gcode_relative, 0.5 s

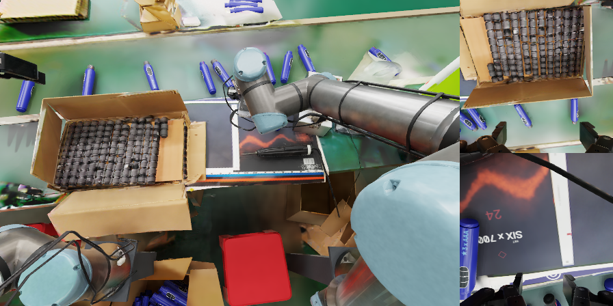R 564 -47 106, 37 -6 -93, 16 99 0, 53. L 378 441 412, 45 2 -89, 0 100 2, 87. Camera 70 8 758, 40 1 -92, 2 -100 0

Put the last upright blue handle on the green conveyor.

T1 G91 G1 X-28.7 Y-63.2 Z-32.9 A0.0 B-0.2 C-7.3 S52.7
